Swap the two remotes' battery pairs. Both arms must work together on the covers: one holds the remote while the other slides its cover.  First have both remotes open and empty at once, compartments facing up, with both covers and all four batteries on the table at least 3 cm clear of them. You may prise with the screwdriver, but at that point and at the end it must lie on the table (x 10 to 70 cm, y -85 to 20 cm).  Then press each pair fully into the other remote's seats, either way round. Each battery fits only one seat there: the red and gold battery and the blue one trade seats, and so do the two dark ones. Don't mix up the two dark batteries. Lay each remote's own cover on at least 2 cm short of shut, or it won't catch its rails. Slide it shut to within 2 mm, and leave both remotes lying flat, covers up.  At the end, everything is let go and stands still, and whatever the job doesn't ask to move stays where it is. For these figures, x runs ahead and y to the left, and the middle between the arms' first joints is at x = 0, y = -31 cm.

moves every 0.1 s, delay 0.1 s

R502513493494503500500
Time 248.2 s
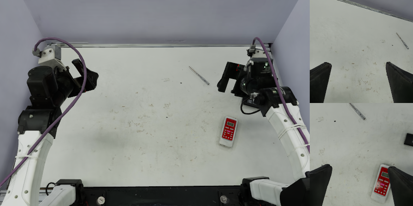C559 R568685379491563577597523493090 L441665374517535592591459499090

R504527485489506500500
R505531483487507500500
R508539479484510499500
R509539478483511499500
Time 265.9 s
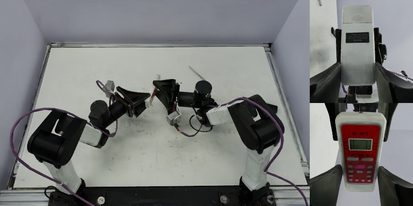C559 R496699384401502511498400500054 L492698374576499565498400501054

R499498498 L501497499
R499498499 L501498499
R499498499 L501497499
R499498498 L501498499
R499498499 L501497500
R499498499 L501498500
R499498499 L500498500
R499498499 L500498500
R499498499 L500498500
R499498499 L500498500
R499498499
R499499499
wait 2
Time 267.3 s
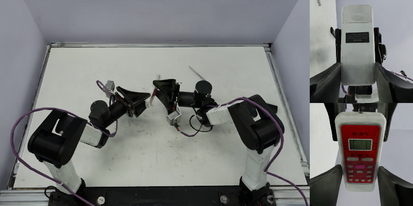C559 R496699384401502511498400500054 L492697374576498565497400501054

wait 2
R499500499500499500527
R499500499500499500527
R500501499500500499524
R502509501496502498500 L498504500501499503490
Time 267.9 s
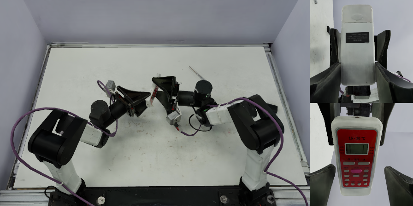C559 R495696384400499508501400497079 L493696374576497565494400503054

R504513503495503497500 L498505500502499504490
R504513503495502497500 L498505500502499504490
R504512502495502497500 L498505500502499504490
R504511502496502497500 L498504500501499503490
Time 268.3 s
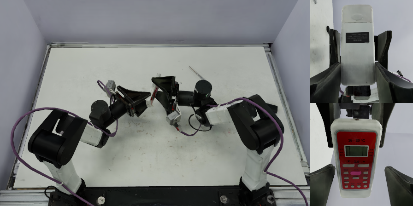C559 R495697383400500508500400498080 L493696374576497565495400501054

R503508501498502498500 L498504500
R518505499 L498503500
R532501497 L498503500
R539497497 L498502499
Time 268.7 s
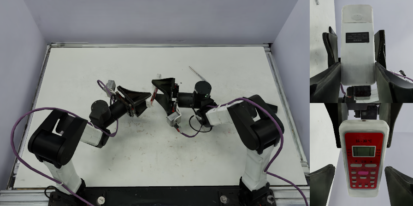C559 R498702383401503510497400504080 L493697374576498565497400501054

R542489498497503502500 L499500499
R539489496491505504500
R531492494484506505500 L499499499
R526493496480508505500
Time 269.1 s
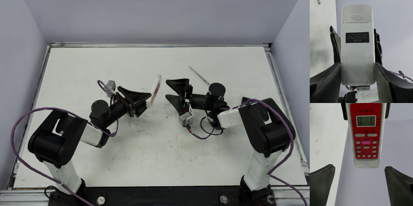C559 R511701383402504517498401512080 L493697374576499565497400501054

R521494499478509506495 L505503490504500507490
R521496501476511505495 L510507481508501514490
R522500504473513505494 L515511475511501520490
R523503505472514504500 L519515473513502523490
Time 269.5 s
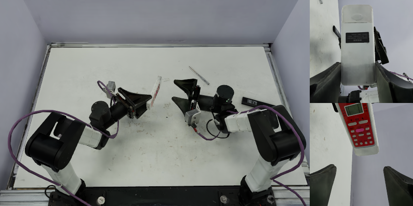C559 R516700382403504523503404529075 L494697371577500564503400497054

R524505506471515504500 L517522476512501525490
R524507505471515504500 L514527478512500527490
R524509505470515505500 L512528480512500527490
R524511504470515505500 L512527480512501528490
